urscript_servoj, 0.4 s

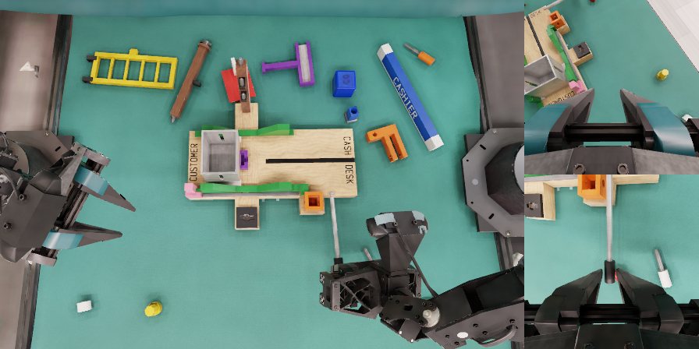R joints 36 9 28 -31 49 143, -159 -120 60, 25 33 -91, 8 -95 -32, 14. L joints -18 -45 59 -4 31 15, -86 212 170, -24 -66 -71, -89 45 -11, 34. Camera -130 10 673, 22 0 -98, 0 -100 0
servoj([0.6269, 0.1592, 0.4902, -0.5328, 0.8604, 2.5042]) # right
rq_move(197) # right
servoj([-0.3100, -0.7771, 1.0382, -0.0730, 0.5367, 0.2541]) # left
rq_move(118) # left

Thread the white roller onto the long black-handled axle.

servoj([0.5992, 0.3873, 0.2536, -0.9482, 0.6674, 2.6605]) # right
rq_move(255) # right
servoj([-0.5964, -0.5793, 0.9860, -0.1093, 0.6647, 0.3905]) # left
rq_move(114) # left
